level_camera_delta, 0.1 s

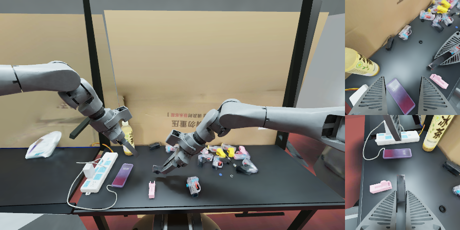R -33 519 462, -56 82 12, 21 0 98, 22. L -194 447 514, 29 92 28, 69 0 -73, 92. Base. Camera 589, 0 46 89, 100 -1 0

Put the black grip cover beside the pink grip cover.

R500514499500500500478 L500500500500500500499
